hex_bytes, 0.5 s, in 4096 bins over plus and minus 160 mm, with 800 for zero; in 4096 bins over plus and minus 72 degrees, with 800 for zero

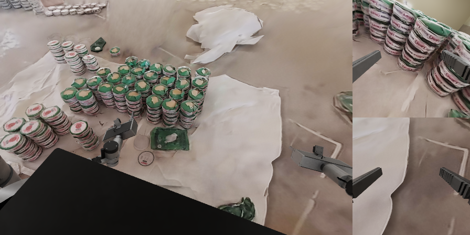R 559 686 346, 24 67 70, 95 -1 -32, 92. L -288 723 578, -7 27 96, 92 -36 17, 92. Base. Head 20 52. Camera 848, -1 79 62, 100 1 0

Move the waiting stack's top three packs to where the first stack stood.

8008008008008008000007AC91DA7384A7D1A5C0008028007F8800800
